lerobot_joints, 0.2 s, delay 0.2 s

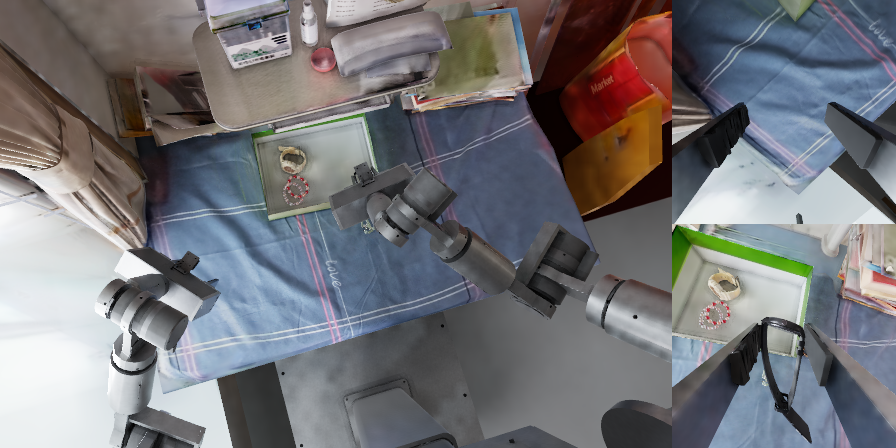R joints 131 -99 -115 -73 -20 96 27, 507 -83 173, 55 -6 -83, 11 -98 15, 37. L joints 65 88 -67 -110 -10 122 5, 403 303 172, 17 -20 -97, -74 -67 0, 70. Camera 225 65 1198, 19 -6 -98, -27 -96 0
{"right_j1.pos": 131.5, "right_j2.pos": -99.1, "right_j3.pos": -115.3, "right_j4.pos": -73.1, "right_j5.pos": -20.4, "right_j6.pos": 95.8, "right_j7.pos": 27.4, "right_grip.pos": 39, "left_j1.pos": 65.1, "left_j2.pos": 87.6, "left_j3.pos": -67.4, "left_j4.pos": -110.1, "left_j5.pos": -9.7, "left_j6.pos": 121.5, "left_j7.pos": 4.8, "left_grip.pos": 73}

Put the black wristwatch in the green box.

{"right_j1.pos": 134.4, "right_j2.pos": -96.6, "right_j3.pos": -113.0, "right_j4.pos": -61.3, "right_j5.pos": -12.7, "right_j6.pos": 83.8, "right_j7.pos": 21.1, "right_grip.pos": 0, "left_j1.pos": 65.1, "left_j2.pos": 87.6, "left_j3.pos": -67.4, "left_j4.pos": -110.1, "left_j5.pos": -9.7, "left_j6.pos": 121.5, "left_j7.pos": 4.8, "left_grip.pos": 72}
